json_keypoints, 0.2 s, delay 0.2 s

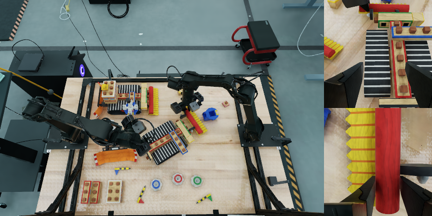R 144 -127 46, -26 -5 -97, -48 87 9, 27. L -28 82 184, 36 -61 -71, -86 -50 0, 49. Camera -304 19 1016, 43 -1 -90, -1 -100 0
{"right": {"points": [174.7, -121.3, 161.5, 155.3, -147.3, 43.7, 132.8, -106.6, 47.6]}, "left": {"points": [-71.0, 155.1, 268.4, -57.7, 64.5, 183.6, 1.7, 99.1, 183.8]}}

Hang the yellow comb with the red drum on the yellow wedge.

{"right": {"points": [164.2, -111.7, 151.2, 138.2, -127.0, 34.6, 128.2, -109.7, 36.2]}, "left": {"points": [-71.0, 155.0, 268.5, -58.1, 64.4, 183.4, 2.2, 99.4, 183.8]}}
